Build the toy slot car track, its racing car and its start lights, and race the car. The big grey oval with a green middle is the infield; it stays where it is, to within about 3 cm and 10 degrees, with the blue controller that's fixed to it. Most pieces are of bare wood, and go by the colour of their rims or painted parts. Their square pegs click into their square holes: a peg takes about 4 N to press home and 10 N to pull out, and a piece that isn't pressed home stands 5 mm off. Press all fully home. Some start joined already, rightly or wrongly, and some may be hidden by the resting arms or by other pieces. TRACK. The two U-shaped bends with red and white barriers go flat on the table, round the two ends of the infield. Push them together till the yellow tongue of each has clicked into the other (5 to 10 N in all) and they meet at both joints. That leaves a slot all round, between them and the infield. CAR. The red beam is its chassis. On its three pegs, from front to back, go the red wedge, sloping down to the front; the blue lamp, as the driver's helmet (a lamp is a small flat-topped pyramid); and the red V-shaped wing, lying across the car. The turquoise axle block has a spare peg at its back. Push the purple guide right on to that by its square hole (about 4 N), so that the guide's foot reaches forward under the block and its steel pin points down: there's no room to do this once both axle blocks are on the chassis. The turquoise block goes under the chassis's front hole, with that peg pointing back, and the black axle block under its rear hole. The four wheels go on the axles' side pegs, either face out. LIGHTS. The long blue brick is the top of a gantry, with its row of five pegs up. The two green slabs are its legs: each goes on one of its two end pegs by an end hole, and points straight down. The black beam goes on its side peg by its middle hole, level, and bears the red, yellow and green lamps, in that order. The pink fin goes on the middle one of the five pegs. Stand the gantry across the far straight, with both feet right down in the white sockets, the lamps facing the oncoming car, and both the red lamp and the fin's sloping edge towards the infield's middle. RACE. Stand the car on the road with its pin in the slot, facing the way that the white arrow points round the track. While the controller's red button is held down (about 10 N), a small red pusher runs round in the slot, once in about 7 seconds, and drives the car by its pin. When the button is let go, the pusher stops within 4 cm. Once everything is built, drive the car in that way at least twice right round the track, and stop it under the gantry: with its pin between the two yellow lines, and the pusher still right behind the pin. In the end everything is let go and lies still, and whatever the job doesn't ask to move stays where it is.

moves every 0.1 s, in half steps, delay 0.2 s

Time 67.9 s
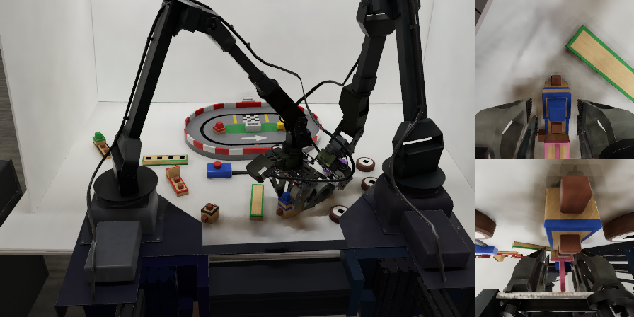C533 R535668467443571459558499419046 L530668463498600498557499418047

R500500500500500500469 L502498500500500500470
R500500500500500500469 L502500498500500500470
R500500500500500500469 L502500500500500500470
hold
